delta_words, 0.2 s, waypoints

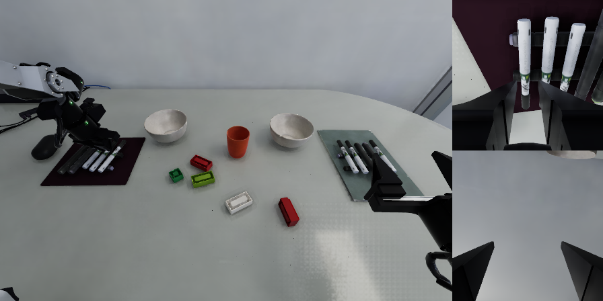R 303 230 207, 9 -3 100, -99 14 9, 88. L -367 403 401, 3 97 23, -99 -1 17, 24. Camera 463, 0 71 70, 100 0 0

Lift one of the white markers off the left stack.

L right 1 down 5 near 4 tipnear 1 close 1
